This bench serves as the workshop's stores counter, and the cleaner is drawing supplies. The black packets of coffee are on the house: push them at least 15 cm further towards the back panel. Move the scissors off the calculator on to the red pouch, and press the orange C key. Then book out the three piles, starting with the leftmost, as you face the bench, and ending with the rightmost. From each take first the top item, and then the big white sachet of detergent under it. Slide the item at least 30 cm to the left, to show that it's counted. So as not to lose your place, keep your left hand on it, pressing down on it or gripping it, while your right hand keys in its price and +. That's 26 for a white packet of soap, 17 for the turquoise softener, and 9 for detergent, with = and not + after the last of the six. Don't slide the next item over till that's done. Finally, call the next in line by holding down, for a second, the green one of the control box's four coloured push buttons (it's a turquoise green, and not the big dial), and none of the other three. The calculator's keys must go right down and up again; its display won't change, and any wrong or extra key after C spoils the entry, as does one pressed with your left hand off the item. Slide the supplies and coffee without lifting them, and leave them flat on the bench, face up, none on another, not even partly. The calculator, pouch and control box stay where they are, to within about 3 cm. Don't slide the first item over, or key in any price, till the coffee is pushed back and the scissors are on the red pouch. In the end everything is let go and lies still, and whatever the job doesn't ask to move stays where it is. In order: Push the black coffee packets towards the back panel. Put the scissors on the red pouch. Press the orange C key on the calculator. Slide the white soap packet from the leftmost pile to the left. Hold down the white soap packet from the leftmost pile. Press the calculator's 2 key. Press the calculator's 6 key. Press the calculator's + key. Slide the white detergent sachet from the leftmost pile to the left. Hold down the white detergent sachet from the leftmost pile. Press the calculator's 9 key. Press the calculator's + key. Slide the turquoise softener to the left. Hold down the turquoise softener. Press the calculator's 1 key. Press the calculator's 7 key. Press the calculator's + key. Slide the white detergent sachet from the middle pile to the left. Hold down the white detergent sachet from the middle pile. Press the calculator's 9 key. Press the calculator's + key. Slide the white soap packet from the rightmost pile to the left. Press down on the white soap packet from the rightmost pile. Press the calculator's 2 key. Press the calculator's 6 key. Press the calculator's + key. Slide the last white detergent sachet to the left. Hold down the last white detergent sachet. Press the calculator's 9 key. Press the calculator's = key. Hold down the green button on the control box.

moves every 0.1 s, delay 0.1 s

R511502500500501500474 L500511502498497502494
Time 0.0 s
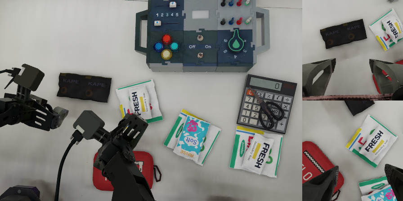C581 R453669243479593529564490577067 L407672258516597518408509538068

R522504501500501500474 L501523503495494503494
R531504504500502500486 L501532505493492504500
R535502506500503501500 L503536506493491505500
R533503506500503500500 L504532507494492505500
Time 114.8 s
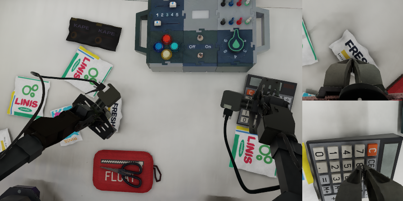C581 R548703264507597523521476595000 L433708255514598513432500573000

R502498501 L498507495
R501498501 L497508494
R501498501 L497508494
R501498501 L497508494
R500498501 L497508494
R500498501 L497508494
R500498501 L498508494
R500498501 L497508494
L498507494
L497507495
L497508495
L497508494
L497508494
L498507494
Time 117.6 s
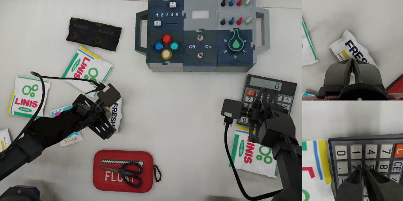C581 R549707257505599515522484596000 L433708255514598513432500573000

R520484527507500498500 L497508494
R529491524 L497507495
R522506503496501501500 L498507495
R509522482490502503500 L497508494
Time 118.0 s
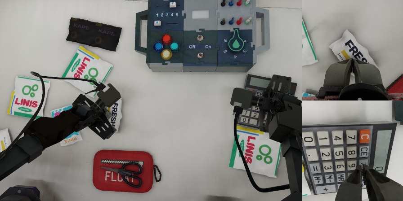C581 R556701266508597523521476595000 L433708255514598513432500573000

R498527473488501504500 L497507495
R492529470488500504500 L497508494
R488532467487500505500 L497507495
R488531468488500505500 L498507494
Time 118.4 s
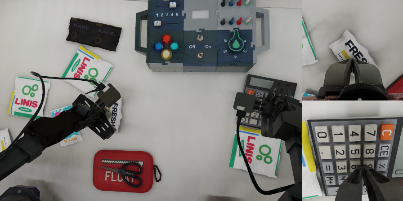C581 R555708259504599512523487597000 L433708255514598513432500573000

R492521477491500504500 L497508495
R494517481493500503500 L497507494
R498508491497500501500 L498507494
R503498503501500499500 L497508494
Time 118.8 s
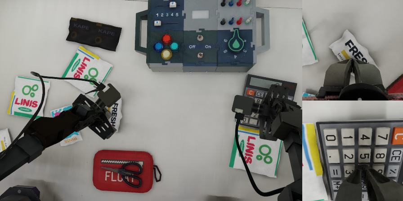C581 R555710258503599510523490597000 L433708255514598513432500573000

R505492510504500498500 L497507495
R509483519508500497500 L497507495
R512475528511501496500 L498507494
R512476528511501496500 L498508494
R520486508507501497500 L497507495
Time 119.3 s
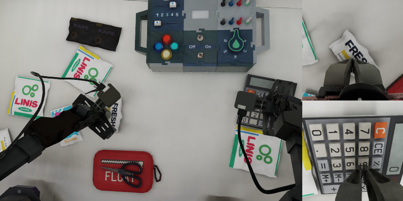C581 R557705263506598518522481596000 L433708255514598513432500573000

R527495490503501498500 L497507494
R527499483 L498507494
R525502479 L497508494
R523502479500501499500 L498508494
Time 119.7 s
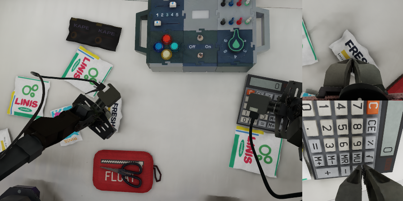C581 R566702261509597522522477595000 L433708255514598513432500573000

R512511473496501502500 L497508494
R500520468492501504500 L497508494
R492524468490500506500 L497508494
R485530467488499507500 L497507495
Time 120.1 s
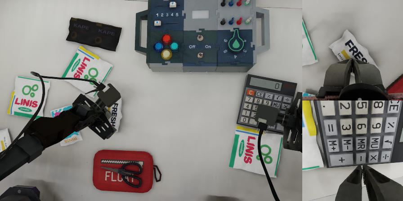C581 R569705253508598518522481595000 L433708255514598513432500573000

R482532466487499508500 L498508495
R482530468488499507500 L497507495
R488521478492500505500 L497507494
R490517482493500504500 L498507494
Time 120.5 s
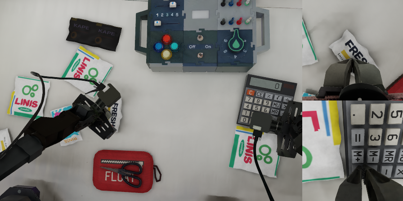C581 R566711246502599510522490597000 L433708255514598513432500573000

R497507492497500501500 L497508494
R503497503501501499500 L497508495
R506492510504501498500 L497508494
R511484518508501496500 L498507494
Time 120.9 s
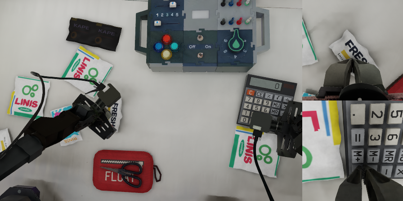C581 R566711247503599510522489597000 L433708255514598513432500573000

R517476526511502494500 L497507495
R517477526510502494500 L497508494
R510479509505501496500 L498493498500499500500
R503481492 L498478500502500499500
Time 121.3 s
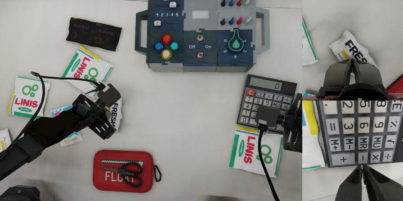C581 R571704253509598520522478595000 L433708255514598513432500573000

R500487489 L499479500
R499494476495501497540 L490478497500500500500
R499497465491500495540 L479479493498499502500
R498497464490499494534 L477479493498499502500
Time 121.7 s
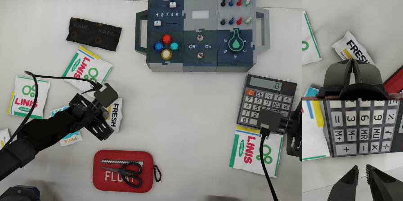C581 R571699249513597519523479595020 L432702254515598513432500573000

R498500461489499493515 L473487493498499503500
R496503458489499493505 L471495491497500503500
R496504457489498493500 L471498491497500503500
R496504471492498495500 L479499494
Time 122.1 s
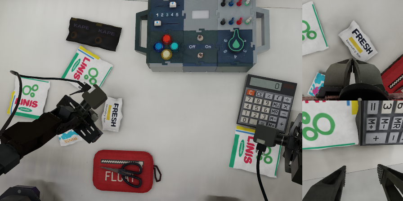C581 R571698235521598507523488597045 L425697252512599511432500574000

R495508476492498497500 L484501494
R494512478492498497500 L488502493498500501500
R494513478492498498500 L488502495
R494513480493498499500 L489502496498499501500
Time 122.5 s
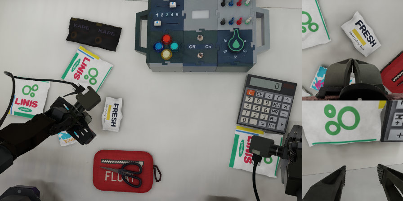C581 R570699227526597500522494597045 L420698251511599509433500574000

R494513483493498499500 L490501496
R494513485494498500500 L491502495
R494512487494498500500 L491501496
R494511488495499500500 L493501498
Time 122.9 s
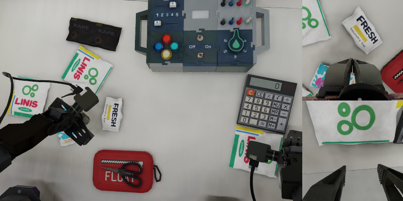C581 R569701223528596495522498598045 L419698250510599508432501574000

R496511492497499500500 L494500498
R498512496498499499500 L495500499
R500512498499499499500 L495500498
R499511497 L495500498
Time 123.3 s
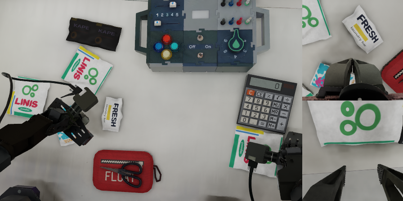C581 R570702222530595495522498597045 L418699250510599508432501573000

R497509497498498500500 L497500500
R495508495497499501500 L498500499
R495507495497499501500
R495507495497499502500
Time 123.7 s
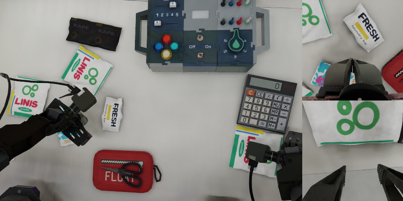C581 R571703223532595495522497598045 L417699249510599508432501573000

R494508494497499502500
R496506496
R497503498
hold
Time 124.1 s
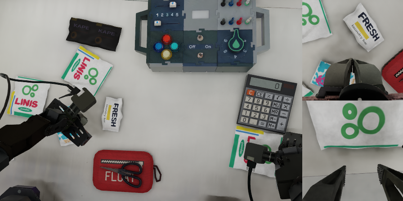C581 R570704222530595494521500598045 L417699249510599508432501573000

hold
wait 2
R502509502501500499500
R504517506502501499500
R503521506
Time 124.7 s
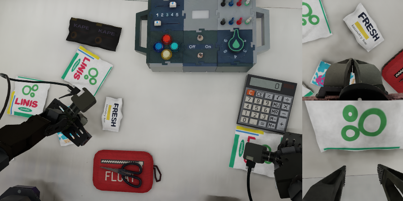C581 R569707221531595493522500598045 L417699249510599508432501573000

R503520504
R492510505
R479502504
R470498506
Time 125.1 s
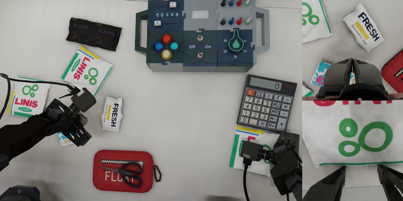C581 R568713222531595494523499597045 L417699249510599508432501573000

R466498505
R464497507501501500500
R462496507501503500500
R473497505
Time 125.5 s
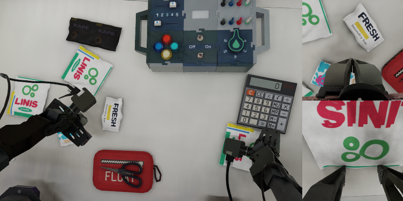C581 R556713224530595494522499597045 L417699249510599508432501573000

R472498507
R468499509501503500500
R464500512
R461500513
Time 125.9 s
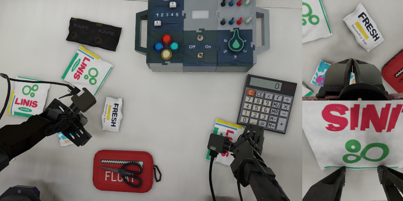C581 R545713227530595493524500597045 L417699249510599508432501573000

R461499513501503501500
R458499512
R472499509
R472500509
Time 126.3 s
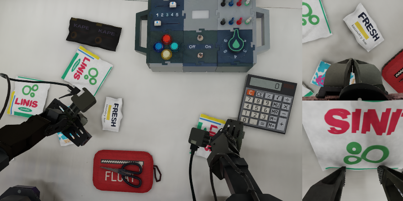C581 R532712230530595492525500597045 L417699249510599508432501573000

R468499511
R458499513501501500500
R470499509
R470499510
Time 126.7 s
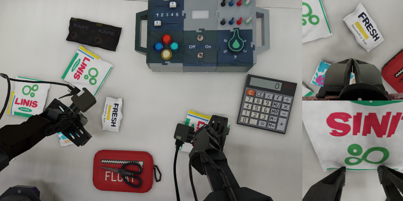C581 R521712233530595492526500597045 L417699249510599508432501573000

R466499511502503501500
R458499513502502501500
R469499510
R469499511
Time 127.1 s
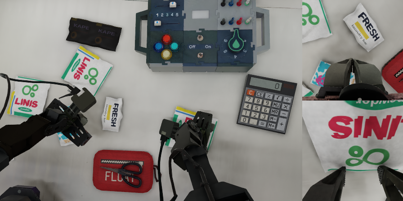C581 R510712236530595492527500596045 L417699249510599508432501573000

R465499512
R457498514
R468499510
R468499510502501502500
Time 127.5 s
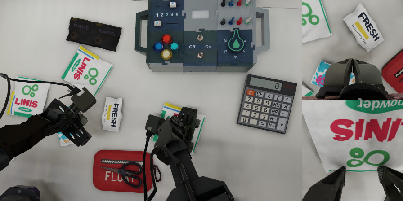C581 R500712239531595491528500596045 L417699249510599508432501573000

R463498513502502503500
R455497514502502502500
R467498511
R466498510
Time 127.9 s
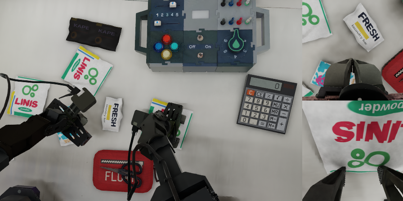C581 R489712242530595492529499596045 L417699249510599508432501573000

R462498513
R464497512502501502500
R468497510502501503500
R472497509502501503500
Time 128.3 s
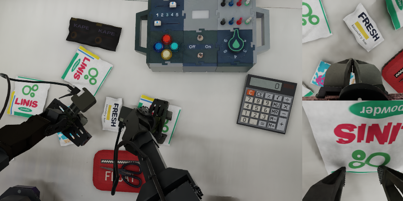C581 R481712245530595492529499596045 L417699249510599508432501573000

R483482507502501503500
R493468504502500503500
R497470505503500503500
R506468510505500504500
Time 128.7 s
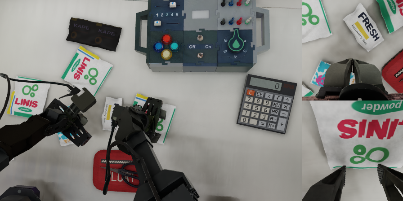C581 R476708245529595491529500596045 L417699249510599508432501573000

R517467513505500504500
R521464516506500504500
R529472519506501504460
R534480520506500504460
